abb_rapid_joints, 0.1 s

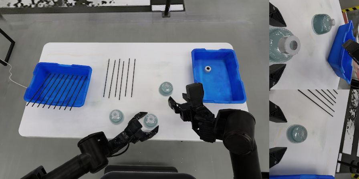R joints 0 -25 -1 -138 -75 82 -47, 418 -166 136, 67 19 -72, 28 -96 1, 56. L joints -1 36 -50 -119 22 27 6, 338 -58 23, 56 -67 -49, -77 -64 0, 80. Camera 151 -1 856, 39 4 -92, 3 -100 -3
T_ROB_R: MoveAbsJ [-0.5,-25.5,-0.7,-138.0,-75.5,82.0,-46.5], vmax, fine, tool0;
T_ROB_R: g_MoveTo 55.6;
T_ROB_L: MoveAbsJ [-1.2,36.5,-50.1,-119.1,22.1,26.8,6.2], vmax, fine, tool0;
T_ROB_L: g_MoveTo 79.9;

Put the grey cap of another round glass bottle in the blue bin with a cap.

T_ROB_R: MoveAbsJ [7.3,-19.0,7.2,-145.8,-72.4,80.0,-56.8], vmax, fine, tool0;
T_ROB_R: g_MoveTo 56.0;
T_ROB_L: MoveAbsJ [-1.2,36.5,-50.2,-118.8,22.0,26.5,6.1], vmax, fine, tool0;
T_ROB_L: g_MoveTo 60.0;
